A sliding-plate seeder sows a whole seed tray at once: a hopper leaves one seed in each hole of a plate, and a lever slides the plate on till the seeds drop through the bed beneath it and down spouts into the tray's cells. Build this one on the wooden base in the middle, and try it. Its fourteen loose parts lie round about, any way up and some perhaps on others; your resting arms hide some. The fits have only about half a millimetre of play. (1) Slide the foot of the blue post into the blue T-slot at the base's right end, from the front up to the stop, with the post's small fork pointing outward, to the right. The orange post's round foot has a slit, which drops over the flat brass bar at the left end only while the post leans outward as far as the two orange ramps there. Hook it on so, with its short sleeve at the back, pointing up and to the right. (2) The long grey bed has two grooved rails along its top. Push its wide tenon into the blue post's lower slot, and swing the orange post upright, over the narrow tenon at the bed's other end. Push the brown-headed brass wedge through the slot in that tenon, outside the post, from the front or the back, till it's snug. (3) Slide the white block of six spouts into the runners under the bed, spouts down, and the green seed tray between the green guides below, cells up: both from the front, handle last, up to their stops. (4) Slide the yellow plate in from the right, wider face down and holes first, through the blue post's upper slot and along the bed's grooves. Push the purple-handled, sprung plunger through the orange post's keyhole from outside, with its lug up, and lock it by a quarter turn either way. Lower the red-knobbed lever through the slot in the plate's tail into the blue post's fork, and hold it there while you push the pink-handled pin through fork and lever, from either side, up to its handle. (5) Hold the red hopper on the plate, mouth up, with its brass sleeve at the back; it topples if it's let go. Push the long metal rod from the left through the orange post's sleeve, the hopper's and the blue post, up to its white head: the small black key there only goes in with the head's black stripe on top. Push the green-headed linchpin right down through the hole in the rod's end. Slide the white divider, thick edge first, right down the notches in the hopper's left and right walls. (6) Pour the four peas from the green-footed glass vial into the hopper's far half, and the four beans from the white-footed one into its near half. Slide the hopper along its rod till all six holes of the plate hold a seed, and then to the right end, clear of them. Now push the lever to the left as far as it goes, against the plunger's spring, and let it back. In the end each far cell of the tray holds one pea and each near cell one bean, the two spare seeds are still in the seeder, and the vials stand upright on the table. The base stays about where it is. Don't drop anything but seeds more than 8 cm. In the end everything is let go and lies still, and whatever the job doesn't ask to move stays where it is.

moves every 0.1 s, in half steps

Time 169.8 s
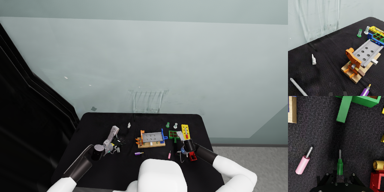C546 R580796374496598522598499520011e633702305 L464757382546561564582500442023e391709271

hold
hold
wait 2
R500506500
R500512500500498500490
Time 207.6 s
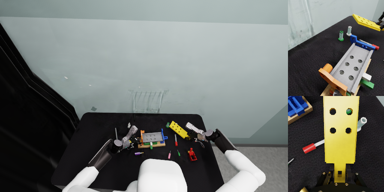C546 R599780406459581542552483584024e633690307 L497774394560558555567502425000e409733293

R496478516497466486490
R495480515495466484490
R493480515495466484490e468498541
R495480515492468483490e464500542
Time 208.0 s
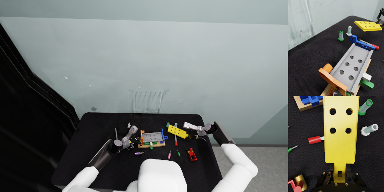C546 R599778407461588526527484595024e627688315 L497774394560558555567502425000e409733293

R491480515491470485490
R489482515490470483490
R491482515490470481490
R491484513488470479490
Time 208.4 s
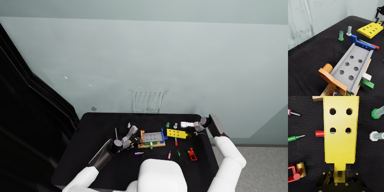C546 R598776407469594509503491600024e617688325 L497774394560558555567502425000e409733293

R491484513488472479490
R489486513486474477490
R485492511493484487490
R479502510499494494490
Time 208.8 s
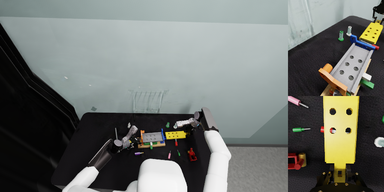C546 R596775408480598498488499599024e604689333 L497774394560558555567502425000e409733293

R486504503
R482502504498498500490
R482504504e483496508
R484508503e490492505
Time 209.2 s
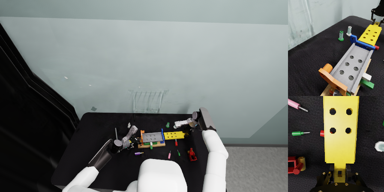C546 R594777409480598497487501599024e602690334 L497774394560558555567502425000e409733293

R496504500
R494498503
R494496505
R496494504
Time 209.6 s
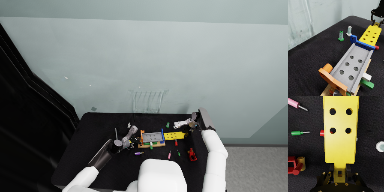C546 R593777408481598497487501599024e601690334 L497774394560558555567502425000e409733293

R496496502
R496496502
R498494504
R498494504
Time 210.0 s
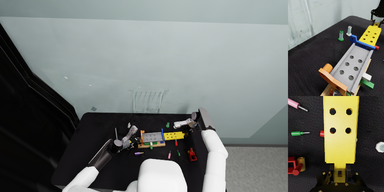C546 R593777409481598497487501599024e601689334 L497774394560558555567502425000e409733293

R498496502
hold
hold
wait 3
R500498500500502498490
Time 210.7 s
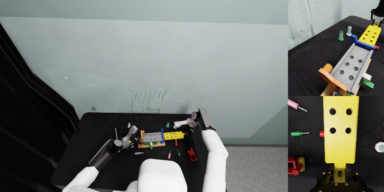C546 R593777409481598497487500599024e601689334 L497774394560558555567502425000e409733293

hold
hold
hold
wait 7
R494500501
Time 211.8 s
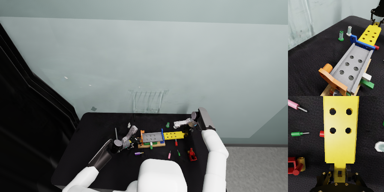C546 R593777409481598497488501599024e602689334 L497774394560558555567502425000e409733293

R488500499
R488500499
R490500499
R490500499
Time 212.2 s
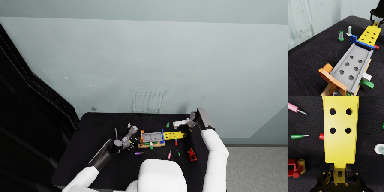C546 R591777409481598497488501599024e602688334 L497774394560558555567502425000e409733293

R492500499
hold
hold
hold
R494500499
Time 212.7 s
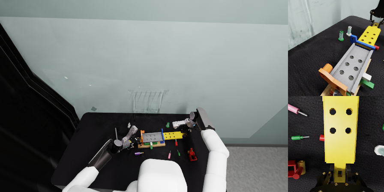C546 R590777408481598497488501599024e602688334 L497774394560558555567502425000e409733293

R488500499
R484500498
R488500499
R488500499
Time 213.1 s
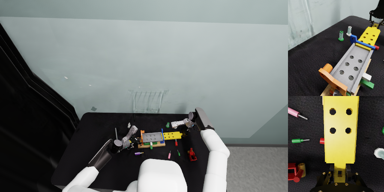C546 R587777408481598497488501599024e602687334 L497774394560558555567502425000e409733293

R488500499
R488500499
R494500499
hold
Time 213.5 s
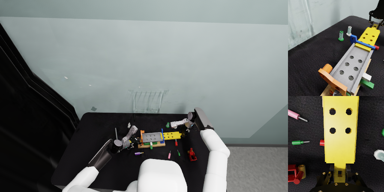C546 R586777408481598497488501599024e602687334 L497774394560558555567502425000e409733293

Re494492503
Re494492503
hold
hold
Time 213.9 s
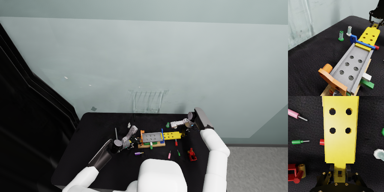C546 R586777408482598497488500599024e602686334 L497774394560558555567502425000e409733293

R496500500
hold
hold
hold
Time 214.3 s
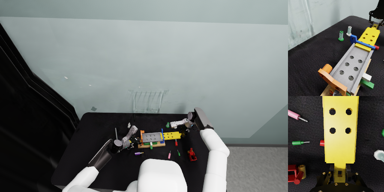C546 R586777408481598497488501599024e601686334 L497774394560558555567502425000e409733294

hold
hold
L504502504
L509506507
L509506505
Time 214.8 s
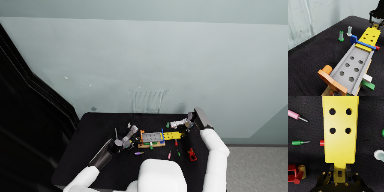C546 R586777408481598497488501599024e601686335 L498774395560558555567502425000e410733294

L509506505
L509506507500502498500
L507504505
hold
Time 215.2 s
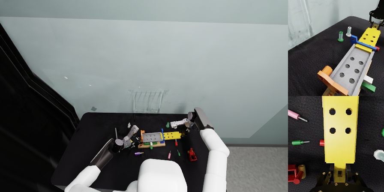C546 R586777408481598497488501599024e601686335 L499775396561557554566501425000e411734295

hold
hold
R488500497
R478500496
R482500496
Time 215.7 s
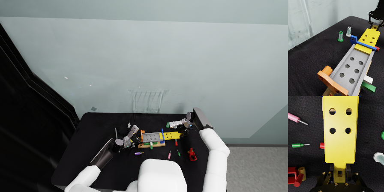C546 R583777408481598497488500599024e601685335 L499775396561557554566501425000e411734295

R486500497
R486500497
R484500498
R484500498
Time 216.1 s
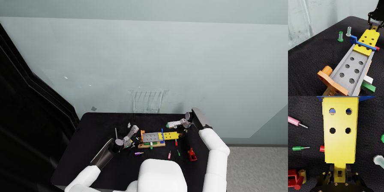C546 R581777408481598497488500599024e601684335 L499775396561557554566501425000e411734295

R484500498
R482500496
R486500497
R492500499
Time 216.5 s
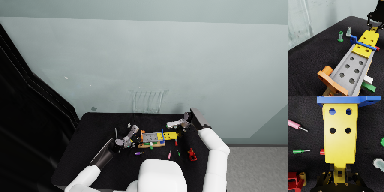C546 R579777407481598497488500599024e601684335 L499775396561557554566501425000e411734295

hold
hold
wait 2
R486500497
R475498494
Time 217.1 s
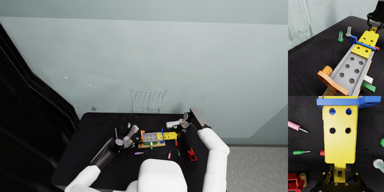C546 R577777407482598497489501599024e600683335 L499775396561557554566501425000e411734295

R478498496
R482498498
R482500498
R480498498
